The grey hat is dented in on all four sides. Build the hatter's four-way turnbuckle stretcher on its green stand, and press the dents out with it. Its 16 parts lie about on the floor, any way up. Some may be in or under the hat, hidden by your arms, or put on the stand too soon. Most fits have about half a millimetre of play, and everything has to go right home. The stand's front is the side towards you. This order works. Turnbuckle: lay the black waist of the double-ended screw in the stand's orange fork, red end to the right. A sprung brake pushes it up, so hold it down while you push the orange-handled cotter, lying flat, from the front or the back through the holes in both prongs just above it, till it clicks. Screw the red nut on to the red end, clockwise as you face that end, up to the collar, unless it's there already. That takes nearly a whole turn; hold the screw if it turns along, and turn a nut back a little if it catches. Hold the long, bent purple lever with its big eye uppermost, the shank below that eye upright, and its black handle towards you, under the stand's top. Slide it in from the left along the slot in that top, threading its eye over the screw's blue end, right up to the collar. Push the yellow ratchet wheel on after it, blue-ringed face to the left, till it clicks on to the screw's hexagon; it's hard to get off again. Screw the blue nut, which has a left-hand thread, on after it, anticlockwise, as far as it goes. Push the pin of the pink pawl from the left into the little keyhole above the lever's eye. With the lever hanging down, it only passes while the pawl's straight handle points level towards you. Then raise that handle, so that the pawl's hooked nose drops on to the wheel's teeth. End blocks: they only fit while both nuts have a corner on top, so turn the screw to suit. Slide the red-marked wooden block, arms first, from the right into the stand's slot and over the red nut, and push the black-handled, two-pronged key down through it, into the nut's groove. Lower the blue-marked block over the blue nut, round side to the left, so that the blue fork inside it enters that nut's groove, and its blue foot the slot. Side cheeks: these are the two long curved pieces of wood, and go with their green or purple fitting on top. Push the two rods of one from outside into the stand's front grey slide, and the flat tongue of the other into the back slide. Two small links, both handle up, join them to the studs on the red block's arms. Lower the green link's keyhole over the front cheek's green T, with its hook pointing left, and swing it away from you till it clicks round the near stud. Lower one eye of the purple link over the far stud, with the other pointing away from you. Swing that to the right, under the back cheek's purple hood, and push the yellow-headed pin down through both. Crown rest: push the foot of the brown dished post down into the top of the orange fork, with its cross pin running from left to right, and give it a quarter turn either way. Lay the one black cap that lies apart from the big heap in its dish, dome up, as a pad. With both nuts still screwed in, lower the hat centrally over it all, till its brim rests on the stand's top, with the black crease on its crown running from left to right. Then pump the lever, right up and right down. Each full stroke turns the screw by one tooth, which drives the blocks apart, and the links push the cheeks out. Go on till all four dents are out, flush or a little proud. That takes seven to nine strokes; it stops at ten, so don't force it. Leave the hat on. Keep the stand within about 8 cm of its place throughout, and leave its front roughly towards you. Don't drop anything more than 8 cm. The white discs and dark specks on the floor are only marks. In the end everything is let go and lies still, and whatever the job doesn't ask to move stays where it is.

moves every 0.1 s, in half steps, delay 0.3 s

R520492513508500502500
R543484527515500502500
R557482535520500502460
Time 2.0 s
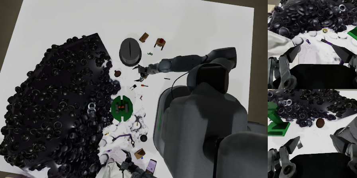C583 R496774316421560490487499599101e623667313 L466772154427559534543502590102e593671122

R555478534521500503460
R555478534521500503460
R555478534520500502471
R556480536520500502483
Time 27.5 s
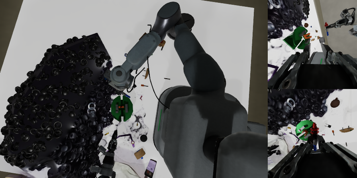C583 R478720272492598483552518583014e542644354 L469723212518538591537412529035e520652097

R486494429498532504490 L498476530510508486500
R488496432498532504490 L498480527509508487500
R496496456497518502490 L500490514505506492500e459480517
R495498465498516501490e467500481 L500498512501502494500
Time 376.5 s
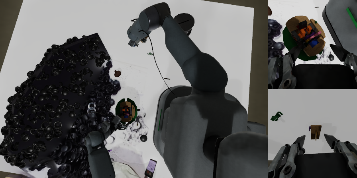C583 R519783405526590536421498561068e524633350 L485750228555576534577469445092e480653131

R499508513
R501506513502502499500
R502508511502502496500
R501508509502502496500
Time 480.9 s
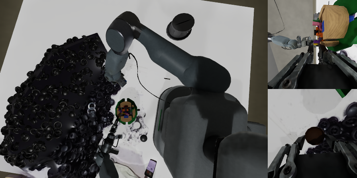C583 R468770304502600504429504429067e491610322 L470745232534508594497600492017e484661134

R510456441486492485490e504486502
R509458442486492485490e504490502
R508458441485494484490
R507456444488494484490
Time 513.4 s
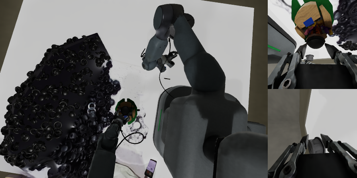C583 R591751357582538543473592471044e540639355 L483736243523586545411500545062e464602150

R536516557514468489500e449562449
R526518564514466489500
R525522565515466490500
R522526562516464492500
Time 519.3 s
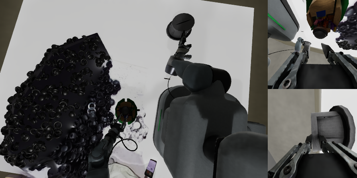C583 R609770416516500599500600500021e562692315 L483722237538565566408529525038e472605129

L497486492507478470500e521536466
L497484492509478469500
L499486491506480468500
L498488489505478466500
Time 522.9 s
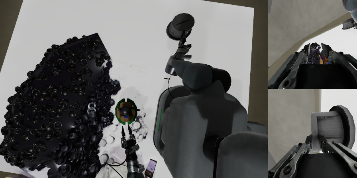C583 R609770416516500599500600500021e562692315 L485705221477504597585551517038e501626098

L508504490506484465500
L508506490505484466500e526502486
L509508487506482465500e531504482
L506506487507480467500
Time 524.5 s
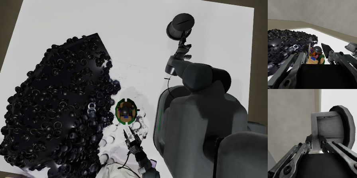C583 R609770416516500599500600500021e561692315 L486711217451519585584484552038e510628094

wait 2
R499468498
R498436497
R487410480494508499490
R478406457490512499490
R465410441488514500490
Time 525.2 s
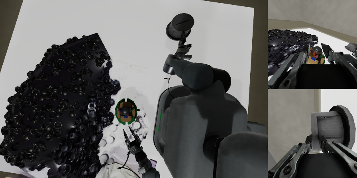C583 R608767415515501599498600499021e555689317 L486710217451519585584483552038e511628093

R469412439487514501490
R465410441487512501490e411390549
R465412441487512501490e428384550
R469414439488516503490
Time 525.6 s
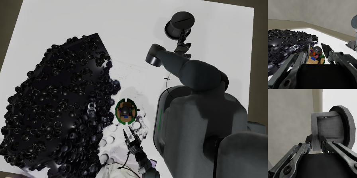C583 R600751407521509597496600492021e529674326 L486710217451519585584483552038e511628093

R461418439488514503490
R461418442488512503490
R464420443488510503490e468376525
R462422444488510503490e481372526
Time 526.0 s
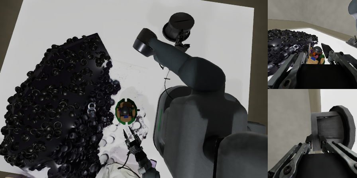C583 R590734396528519594492598483021e513651334 L486710217451519585584483552038e511628093

R465424441488512503490
R459430443486512504490
R460432445488512503490
R461444446489510505490
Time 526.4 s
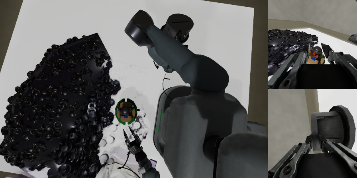C583 R581719385533528590487596475021e506627338 L486710217451519585584483552038e511628093

R462452448489510505490
R462460451488510503490
R460468452487508506490
R456474450487508506490
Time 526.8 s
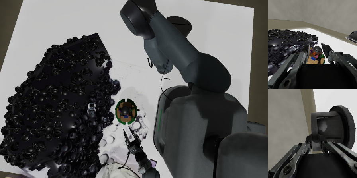C583 R572707374539536584482593468021e504603337 L486710217451519585584483552038e511628093

R457478447489510505490e505426471
R453480449489508505490e501430464
R450480451487506506490
R453480449487508506490
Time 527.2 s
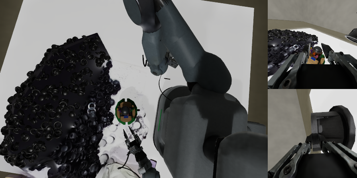C583 R565700364544544578477590462021e508585335 L486710217451519585584483552038e511628093

R453480449488508507490e519438474
R453480449487508506490e514442465
R450480451489508505490
R448482452490508506490
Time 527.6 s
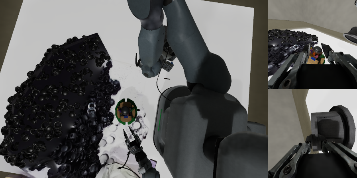C583 R556696353547552571472585456021e511573330 L486710217451519585584483552038e511628093

R449480454488508507490
R451480453487508506490e516450462
R450480451490510506490e507452451
R445478454490508506490
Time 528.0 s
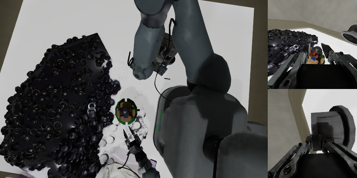C583 R547692343550560563466580450021e515563325 L486710217451519585584483552038e511628093

R448480452488508507490
R448480452488508507490e513464464
R450480451487508506490e506464454
R446478456490508506490
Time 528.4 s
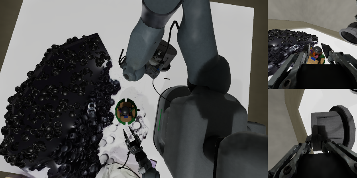C583 R538687332552566554460574446021e519554319 L486710217451519585584483552038e511628093

R448480452490510506490
R448480452490508506490e508480471
R448480452487508506490e505478466
R447478453488508507490
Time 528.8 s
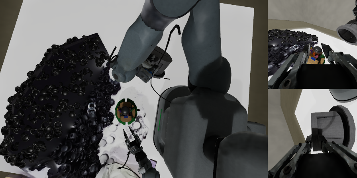C583 R529683322553572544454568443021e521548313 L486710217451519585584483552038e511628093

R447478453490508506490
R450478451489508505490
R449480449487508506490
R447478450487510506490e502490480
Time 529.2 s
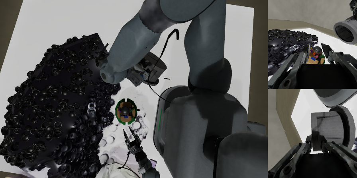C583 R520679311553578535448562441021e523545309 L486710217451519585584483552038e511628093

R448478452487510506490e499490477
R448482455490508506490
R449486449490508506490
R450494447489508505490
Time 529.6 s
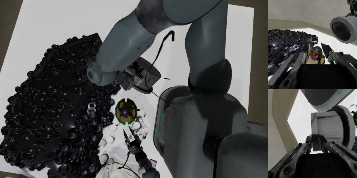C583 R510675301552582524442554439021e523544307 L486710217451519585584483552038e511628093

R451500448487510506490
R452508450487510506490
R451516448487510506490
R450520447487508506490
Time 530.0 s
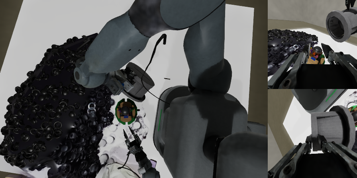C583 R501672290550585514436547439021e521545305 L486710217451519585584483552038e511628093

R451522448489508505490
R451522448488510503490
R452524447486510504490e467536519
R451524448487510506490e469538522
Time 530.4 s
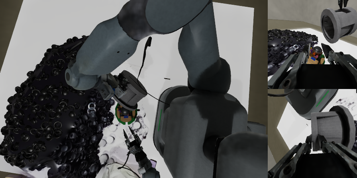C583 R491675280548588503431540440021e515548305 L486710217451519585584483552038e511628093

R452526447487510506490
R452526447487508506490
R453526449488508503490
R453526449488510503490e469544518
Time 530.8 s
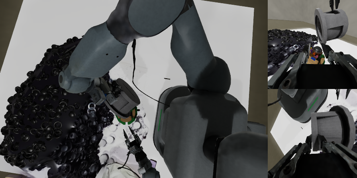C583 R482680270545589492425532442021e509555307 L486710217451519585584483552038e511628093

R456526452487510506490e472546523
R472516468490506504490
R477514474494504502490
R475514471492506503490
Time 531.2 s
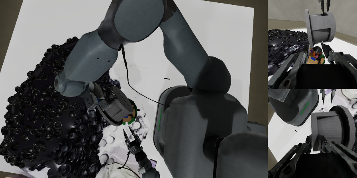C583 R473686260541589483421526444021e503561307 L486710217451519585584483552038e511628093

R475516471492506503490e485530514
R479512478494504502490e487530517
R483508480494504502490
R486506485
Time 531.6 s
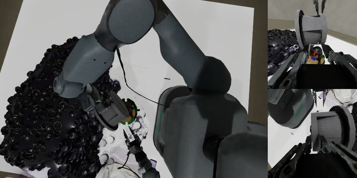C583 R468689254539589477419521446021e500566308 L486710217451519585584483552038e511628093

R487506487
R489506486497502502490
R490504488e495518515
R491504489496502500490e495522518
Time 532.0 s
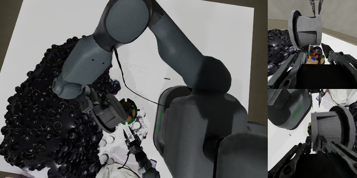C583 R466691251538589474417519447021e498570310 L486710217451519585584483552038e511628093

R493504488
R493502493
R495500496
hold
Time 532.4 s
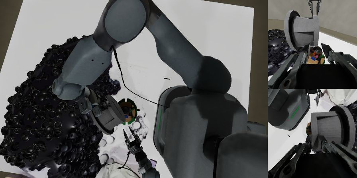C583 R464692249536589472417518447021e497572311 L486710217451519585584483552038e511628093

hold
hold
L492506514
L486510526
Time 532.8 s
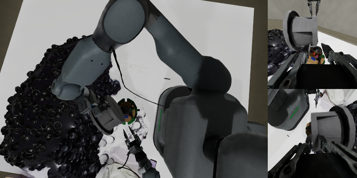C583 R463692248536589472417517448021e496573311 L486710217451519585584483552038e510629094

L487508520501500502500
L488508515e504522502
L489510516e510522501
L486506516
L490506514
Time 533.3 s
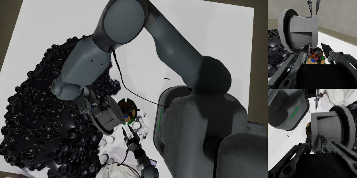C583 R463692248536589472417517447021e496573311 L484711221451518585584483552038e507631096

L493504507
L493506504e511512498
L491506508e512514497
L489506509
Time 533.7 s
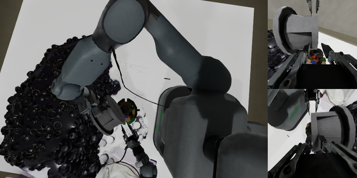C583 R463692248536589471417517447021e496573311 L482712224451518585584483552038e507634096

L490506511
L494504506500498500462
L498502501500498500462e506506498
L500502500500500500474
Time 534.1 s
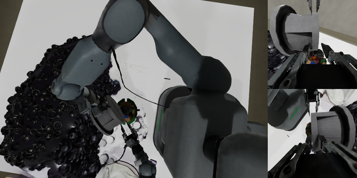C583 R463692248536589471417517447021e496573311 L481713226451518585584483552038e508636096

L500502500500500500479
L500502500500500500479
L500502500500500500479
hold
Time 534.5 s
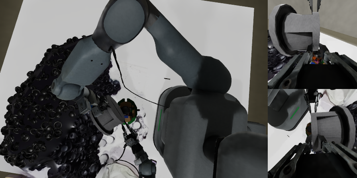C583 R463692248537589471417517447021e496573311 L480713227450518585583483553021e509637097

hold
hold
hold
R499500498500502500514
R499500498500502500509
R500500500500500500507
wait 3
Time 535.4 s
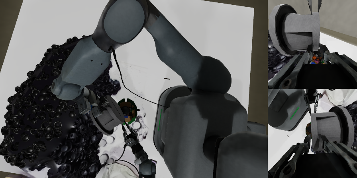C583 R463692248536589471416517448029e496573311 L480714227450518585583483553021e509638097

R492480510
R484458515
R475448516
R476452515
R486472509
R494490502e504502510
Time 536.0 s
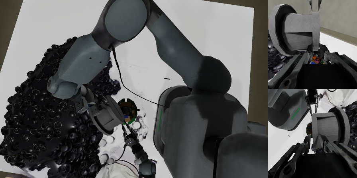C583 R461687250537588471417518448029e497572312 L480714227450518585583483553021e509638097

Re501506509
hold
hold
hold
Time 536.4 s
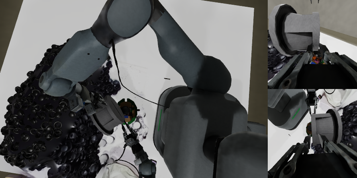C583 R459682251536589471416517448029e499571313 L480714227450518585583483553021e509637096

hold
R512508523493502497500 L498486478502504492490
R522516543487504494500 L496472456505508482490
R528526556486506492500 L486466438506506480490
R530526555487506491500 L490464440506506480490e579434460
R528530551486510490500 L490464440504506481490e585440465
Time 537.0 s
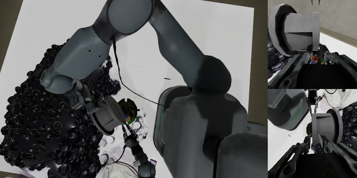C583 R460682254537587468416516448029e500572316 L481712224453519586584478550021e512633094

R527536547485512491500 L488462439506506480490
R521550529486514492500 L489462441506508475490
R513560513489516493500 L486464440507508474490
R513562509490518492500 L486470455508508471490
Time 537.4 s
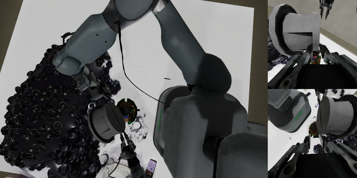C583 R465688264540581457414516451029e504579327 L480705212462522590581462544021e526620087

R511562514493520493500 L489480467507510470490
R511562521496520493500 L493480478509510469490
R513560525496518493500 L493484481509510469490
R512558530497518495500 L495486484509510469490
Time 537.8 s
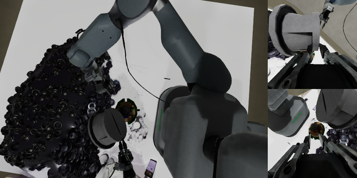C583 R468700268538575446410517460029e506587334 L480698203474524594573442535021e537613085

R513556532500518496500 L495486484507510467490
R514554534501518494500 L496486486509510466490
R516554533503516493500 L494484487510510468490
R515560524503516493500 L496488490507510467490
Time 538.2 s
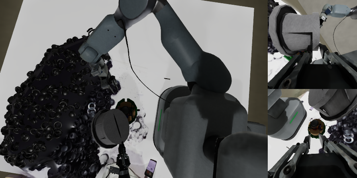C583 R471711273533572439406520472029e507595338 L481694200489522597559423524021e536613085

R513562513504516495500 L497490495507510467490
R515564505506516494500e505540511 L501498516510512468490
R514564500506514494500e504542510 L504508536509510466490
R514564496504514495500 L510516550509510466490
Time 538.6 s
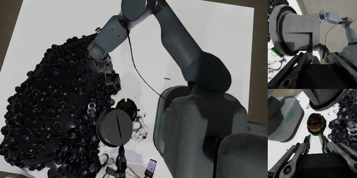C583 R474723278529572437404524483029e509601341 L482691199502517599539409514021e531616086

R512560497505512497500 L513520554509510469490
R509536499503508498500 L509514532504506481490
R511532498502506496500 L506516525502504485490e477528512
R509534499505508497500 L503518527504504483490
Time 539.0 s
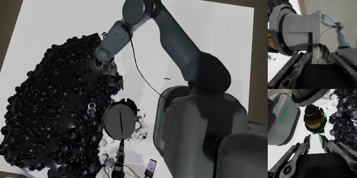C583 R477736279525574437404528494029e509608342 L484691208513507599517402505021e520622089

R512536500505508497500 L505516530505504485490
R509524499 L500512519502502489490
R509520499501504497500 L500516507500502493490
R504518500503504498500 L498520501
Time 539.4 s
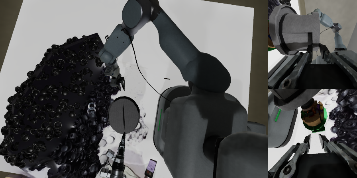C583 R479743279523575438405530500029e508612342 L486694215518502598505400501021e513628092

R504516500 L498520497
R504512500e505512504 L499516498
R506512498502502499500e506512506 L499516498e482500509
R503512501 L499516498e480500510
